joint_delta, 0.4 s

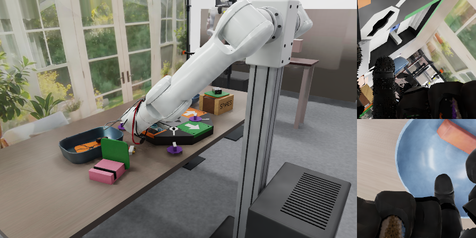R joints -38 -49 28 -64 -45 18 47, 568 -352 85, -22 13 -97, -83 50 26, 24, tips -7 -138 193, 4 -156 187, 0 -131 118, 8 -123 102, 20 -127 101. L joints 51 -59 -22 -55 89 -8 54, 497 52 63, 24 -44 -86, 42 -76 50, 24, tips -28 144 189, -13 165 183, -19 132 96, -3 134 89, 8 132 78. Camera -325 938 550, 56 -73 -38, -79 -61 0

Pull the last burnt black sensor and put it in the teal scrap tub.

R500500500500500500500503i500500500r500500500l500500500 L500513496478495495488502t500500500i500500500
